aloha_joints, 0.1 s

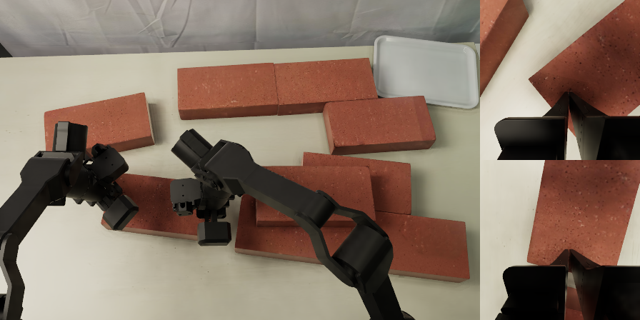R joints 45 121 92 -50 -11 -45, 290 34 57, -1 26 -96, 100 2 -1, 2. L joints -6 100 62 -39 16 42, 341 219 58, 19 -30 -94, -77 -64 5, 0. Camera -13 -17 975, 41 -3 -91, -7 -100 0
[-0.103, 1.739, 1.077, -0.676, 0.277, 0.732, 0.01, 0.784, 2.118, 1.608, -0.879, -0.198, -0.785, 0.02]

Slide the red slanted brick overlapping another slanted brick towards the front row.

[-0.114, 1.744, 1.075, -0.673, 0.277, 0.739, 0.02, 0.784, 2.125, 1.602, -0.898, -0.191, -0.785, 0.03]
